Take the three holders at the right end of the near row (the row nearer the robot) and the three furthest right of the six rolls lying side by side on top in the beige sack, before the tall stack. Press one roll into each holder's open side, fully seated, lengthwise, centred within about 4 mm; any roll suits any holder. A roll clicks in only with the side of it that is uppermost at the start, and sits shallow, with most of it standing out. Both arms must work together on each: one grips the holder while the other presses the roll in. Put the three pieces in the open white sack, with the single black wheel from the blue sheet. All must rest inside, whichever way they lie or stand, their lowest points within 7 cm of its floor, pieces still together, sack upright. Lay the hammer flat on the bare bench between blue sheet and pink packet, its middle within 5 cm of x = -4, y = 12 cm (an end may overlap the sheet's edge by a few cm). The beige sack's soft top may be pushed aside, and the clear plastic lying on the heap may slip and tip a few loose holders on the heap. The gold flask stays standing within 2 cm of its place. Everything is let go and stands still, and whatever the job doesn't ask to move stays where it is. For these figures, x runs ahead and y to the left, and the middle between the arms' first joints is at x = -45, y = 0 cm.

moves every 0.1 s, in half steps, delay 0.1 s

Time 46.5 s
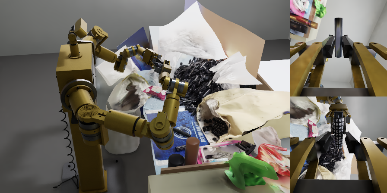C535 R527711624505531595531409528033e515707470 L524712628535483408530409528018e462767764

hold
R499496488
R501492474
R503482442 L495510509
R502474416 L490520519
R519484412499512512500 L481544542508504503490
R534500422495522526500 L470562563516508504490
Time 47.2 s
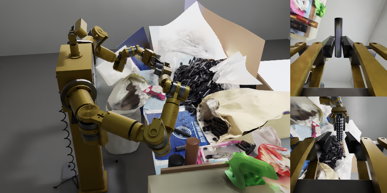C535 R526709612505532595534410529033e511706462 L521714630533483407531409528018e460765769

R549522444493536541500 L465574588537512507490
R559540463491546553500 L457578600555520511490e475412575
R560550469489550555500 L440566611561528510490
R562550473489552557500 L432558610559530509490
R567556476492552549500 L449552604556526507490
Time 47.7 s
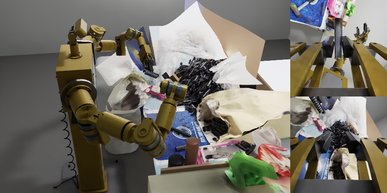C535 R542720597524549584583445508033e506700456 L505738655511530405540412476018e457740789

R569564476493552541500 L452558595556526507490
R565574476494548530500 L451560587556524507490
R567574480496546520500e517498526 L448564580556526507490
R569584478497544512500e520504531 L446568576556528507490
R569592480497544506500 L442574577555528509490
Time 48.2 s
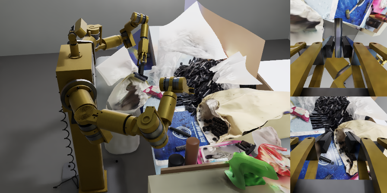C535 R563739590547560565589469465033e510695464 L490758680486575436535443426018e468725784

R569596476496546500500 L438580577557528509490
R565596482497542494500 L439584573557526509490
R557592483501540492500 L439588567551526508490
R550592484505540493500 L437592567549526508490
R551592482513544490500 L443602551535518506490
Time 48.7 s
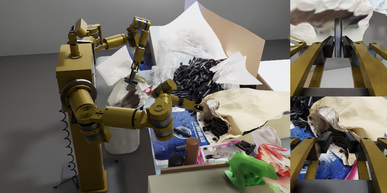C535 R581760583571557541566468432034e516700476 L476779698470593480519485403018e479720773

R553598478520550486500 L447612536522512505490
R541594477532552482500 L451618524509504505490e479582507
R535590476541554477500 L453622518e466592518
R530586484536540482500 L458606513
R530578490532530486500 L468590512
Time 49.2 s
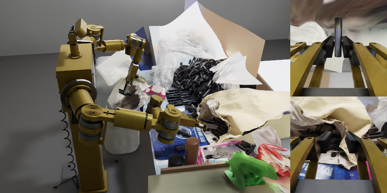C535 R597779575593533514519486403034e521725497 L465808705467594495512499401017e477734771

R549566492522516487500 L479582509
R562564504512500487500 L483578508
R549544498505496493500 L487558504e478546497
R531528496500494498500 L489540505e482540496
R516510498 L490520499
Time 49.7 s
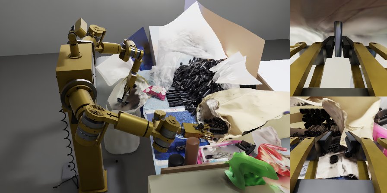C535 R610792575597521511511500401034e517742503 L461827707466594496512500401017e471746773

R505502493 L494506499
hold
hold
hold
R514504502 L500500502500500500522
R528508503 L500500502500500500522
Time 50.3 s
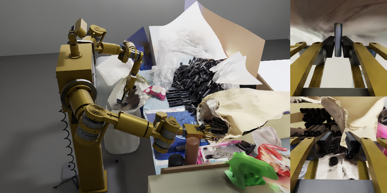C535 R611793574597521512513500401034e517743503 L460829707466594496512500401018e470748773

R550512504 L502488498500500500519
R568518504 L504474499500500500505
R562514506 L511444495e518490486
R548508506 L515420492e527480481
R537506507 L527400479
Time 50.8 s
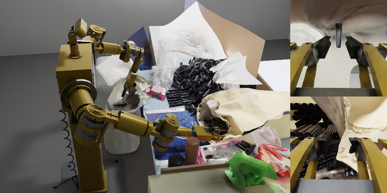C535 R625797575597521512512500401034e517743506 L461821707465594496512501401037e472745771

R532504504 L537390474
R516502502500502500467 L553388466
R504500500500502500467 L559390461499502494500
R500498502500500500479 L568404452501500488495
R500498500500500500482 L575418447502500484495
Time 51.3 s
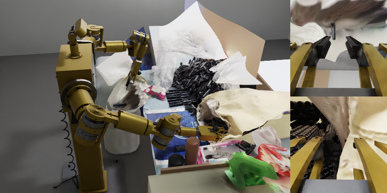C535 R631798576597521511512500401019e516744510 L472794700467594496512500401037e484731761

R500500500500500500482 L586440442501502478486
R500500502500500500482 L597458435501502472489
L601470434504502470482
L601478434504502470488
L595486435504502470489
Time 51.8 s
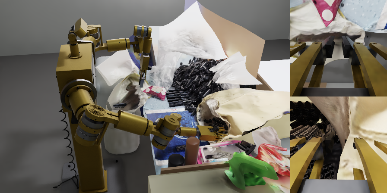C535 R631797576597521511512500401019e516744510 L499781683492600499512500401011e493716742

L592490437503500472500
L595504433505500472493
L599514432505502472500
L586520440503502476500
L573522449502500480500
